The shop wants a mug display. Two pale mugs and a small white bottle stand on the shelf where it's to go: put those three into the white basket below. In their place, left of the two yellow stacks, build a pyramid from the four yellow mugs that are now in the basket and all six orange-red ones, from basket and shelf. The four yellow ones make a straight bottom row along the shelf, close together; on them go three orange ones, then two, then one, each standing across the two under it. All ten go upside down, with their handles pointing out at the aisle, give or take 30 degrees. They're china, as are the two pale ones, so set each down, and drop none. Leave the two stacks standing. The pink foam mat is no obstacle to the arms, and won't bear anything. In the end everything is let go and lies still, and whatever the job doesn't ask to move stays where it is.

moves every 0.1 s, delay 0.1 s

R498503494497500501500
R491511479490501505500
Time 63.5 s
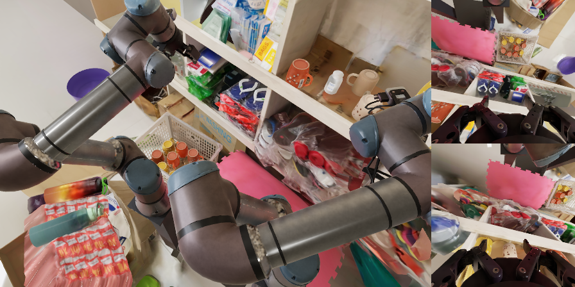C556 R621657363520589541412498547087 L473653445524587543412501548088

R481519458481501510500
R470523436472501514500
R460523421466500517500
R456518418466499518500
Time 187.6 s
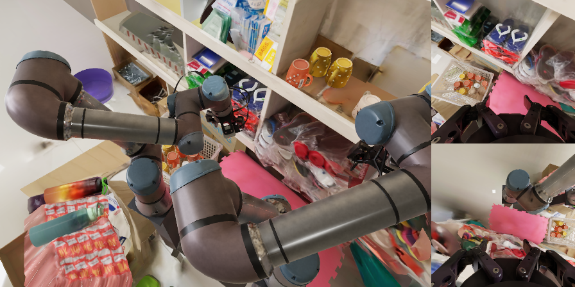C556 R606665335500600500412500547087 L513715415516596525596491472083

L497502499
hold
hold
hold
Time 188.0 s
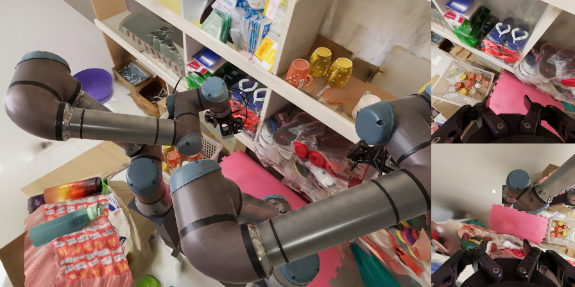C556 R606665335500600500412500547087 L511716415515596525595493470083

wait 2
L501501502
L501504507499499501500
L500510515498498503500
L499517524497497506500
L497525535496496509500
L494536546494494511500
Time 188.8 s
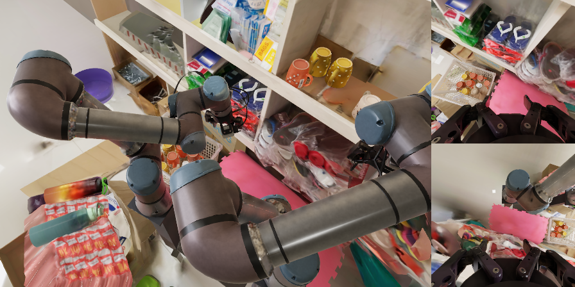C556 R606665335500600500412500547087 L511718417513596524596494471083

L488547557492493513500
L481559567490492514500
L472572575487491514500
L460586580485490514500
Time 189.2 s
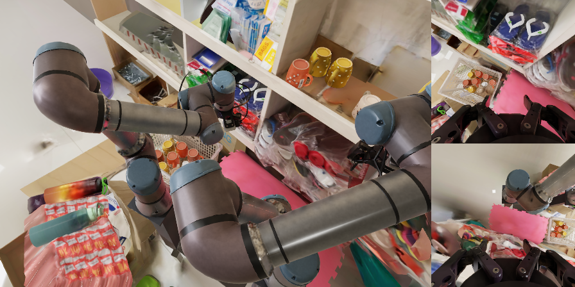C556 R606665335500600500412500547087 L508729431500598518597504477083

L466570563488492510500
L454580564486492510500
L441591563484491508500
L451575549486493506500
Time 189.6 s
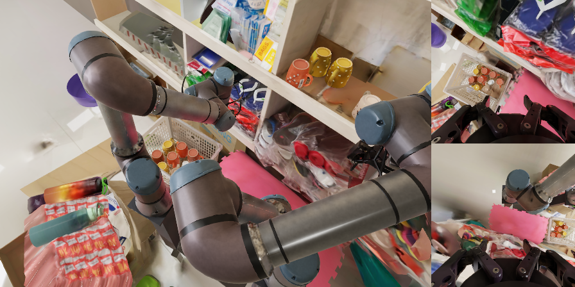C556 R606665335500600500412500547087 L499748447489599506598512483083

L436590550484491505500
L421603545482490504500
L434585535485492503500
L420599529483491501500
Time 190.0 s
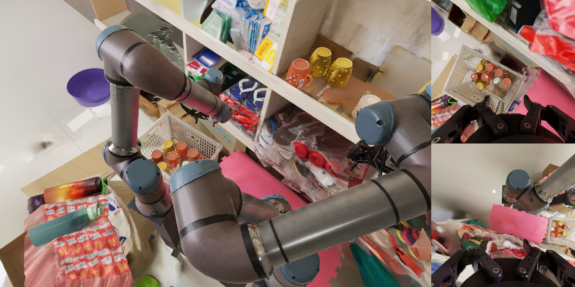C556 R606665335500600500412500547087 L483769459484598492598515488083

L408610520482490499500
L425589513485491499500
L414600504484490497500
L408607492483489496500
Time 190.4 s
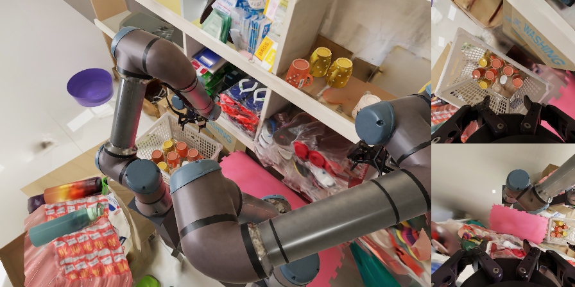C556 R606665335500600500412500547087 L464793465485596477599514493083

L426586490487491496500
L421593479486491495500
L421594469487490493500
L438574473490492494500
